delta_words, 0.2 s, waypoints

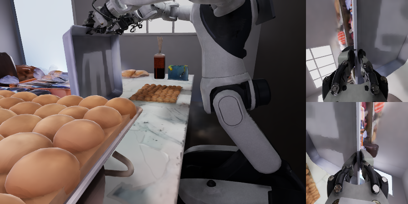R -244 -34 1101, -86 49 -14, -50 -86 5, 5. L -271 -32 865, -79 50 35, 51 86 -6, 5. Camera 399, 0 31 95, 100 0 0

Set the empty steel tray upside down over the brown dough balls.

R right 9 up 5 away 67 tipnear 1 cw 1 close 5 L right 3 up 4 away 69 cw 1 tipleft 1 close 5
